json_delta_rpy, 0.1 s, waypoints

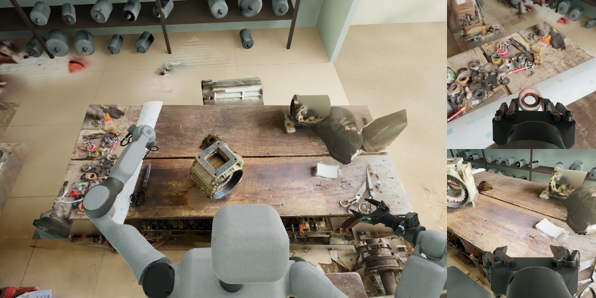R 297 -567 196, 69 40 -60, 50 -86 1, 89. L 701 500 148, 40 52 -75, 82 -57 4, 45. Camera -96 3 1285, 55 1 -84, -3 -100 -3

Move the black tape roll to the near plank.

{"left": {"position": {"x": 49.2, "y": -217.3, "z": 56.0}, "rotation": {"roll": 4.0, "pitch": -4.0, "yaw": -27.3}, "grip": 0.00}}
